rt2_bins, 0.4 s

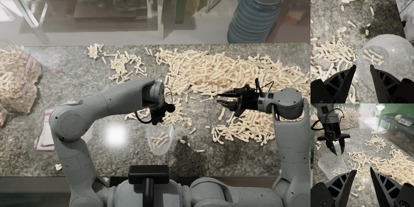R 398 -294 371, 38 75 -54, 89 -45 0, 32. L 371 -53 217, -5 -19 -98, -97 26 0, 32. Camera -23 -37 1195, 44 2 -90, 0 -100 -2

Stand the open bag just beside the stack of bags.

0 128 128 128 128 128 128 152 132 127 128 127 128 130 151
